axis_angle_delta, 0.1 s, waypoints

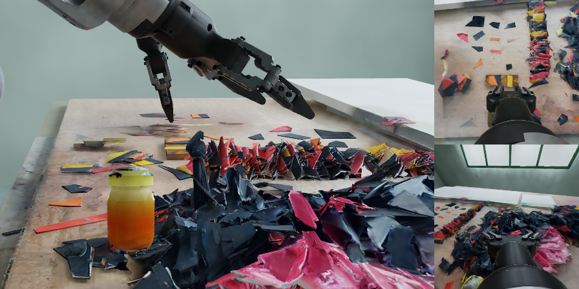R 421 -342 169, 79 22 -58, 26 -96 0, 102. L 343 222 74, 25 0 -97, -4 -100 -1, 33. Camera 236 -1100 284, 14 97 -20, 99 -14 1

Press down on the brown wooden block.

left position: -1.8 -0.4 3.0; rotation: -0.44 -0.47 -0.77 1.3; gripper: 3.5
